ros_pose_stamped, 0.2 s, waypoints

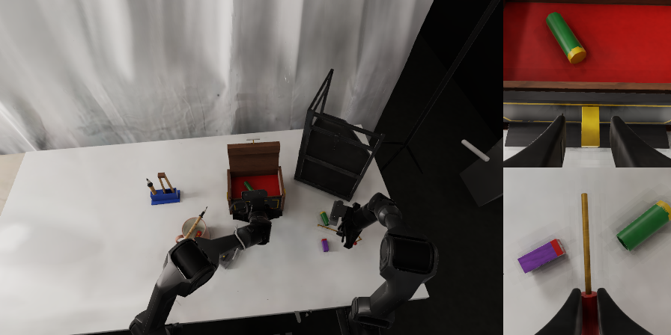R 270 -302 56, 8 29 -95, 90 -44 -6, 13. L 381 -24 70, 70 -2 -71, -3 -100 1, 36. Camera -121 25 1057, 56 -4 -82, -9 -100 -1
right_pose: {position: {x: 0.2702, y: -0.3022, z: 0.0563}, orientation: {x: -0.841, y: -0.519, z: -0.112, w: 0.104}}
right_gripper: {position: 0.0132}
left_pose: {position: {x: 0.3812, y: -0.0239, z: 0.0702}, orientation: {x: 0.926, y: -0.011, z: 0.378, w: 0.009}}
left_gripper: {position: 0.0361}

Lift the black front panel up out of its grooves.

right_pose: {position: {x: 0.2696, y: -0.3021, z: 0.0567}, orientation: {x: -0.840, y: -0.521, z: -0.111, w: 0.102}}
right_gripper: {position: 0.0000}
left_pose: {position: {x: 0.3816, y: -0.0240, z: 0.0693}, orientation: {x: 0.926, y: -0.008, z: 0.378, w: 0.003}}
left_gripper: {position: 0.0000}
